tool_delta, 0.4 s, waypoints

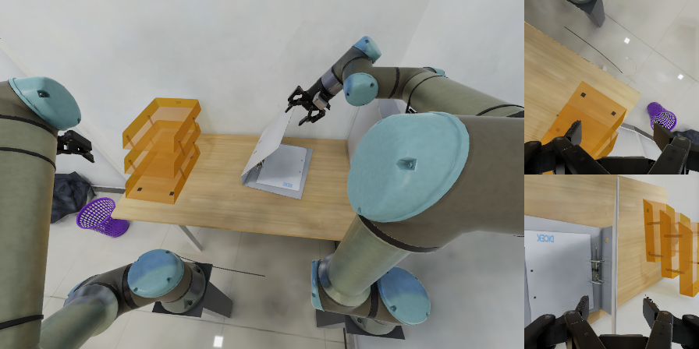R 103 460 662, -58 79 19, -75 -61 25, 70. L -534 378 362, -12 97 23, -90 -1 -43, 88. Camera 771, -4 77 63, 100 5 0

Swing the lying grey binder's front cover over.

R500500528500501500480 L500500500500500500500
